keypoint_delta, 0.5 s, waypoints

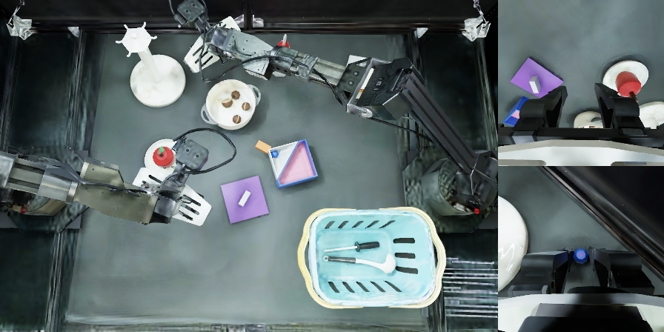R -121 835 487, -43 78 44, 70 -1 71, 16. L -132 742 96, 13 97 23, -87 0 49, 38. Camera 850, 0 98 21, 100 0 0

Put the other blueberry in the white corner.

R508419453522514491498514470 L501499500503501497496500502
